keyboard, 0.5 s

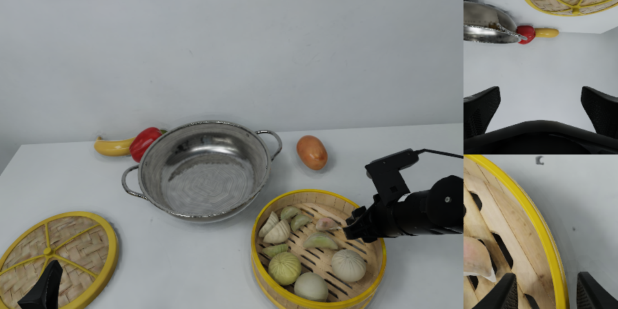R 199 498 331, -21 84 51, 93 1 36, 35. L -291 358 176, -3 20 98, -100 3 -4, 100. Camera 551, -5 70 72, 100 7 0

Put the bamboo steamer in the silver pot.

R> x1
